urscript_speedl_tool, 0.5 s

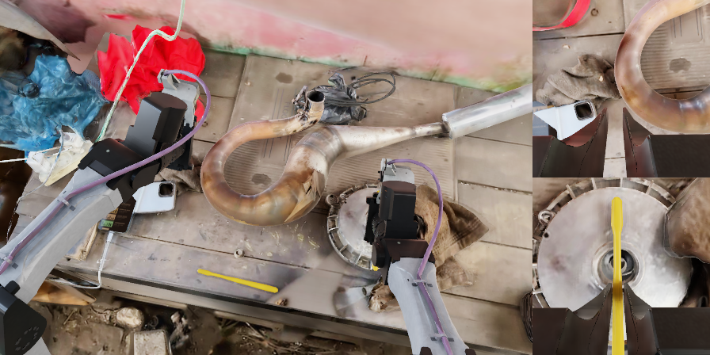R 236 932 346, 11 75 65, 99 -3 -14, 11. L -157 801 454, 19 69 70, 96 -1 -26, 14. Camera 1006, 0 90 44, 100 0 0

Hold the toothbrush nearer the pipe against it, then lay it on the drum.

speedl(in_tool([0.030, 0.007, -0.015, -0.04, 0.11, 0.02]), a=5) # right
rq_move(255) # right
speedl(in_tool([0.000, 0.001, 0.000, 0.00, 0.00, 0.00]), a=5) # left
rq_move(215) # left
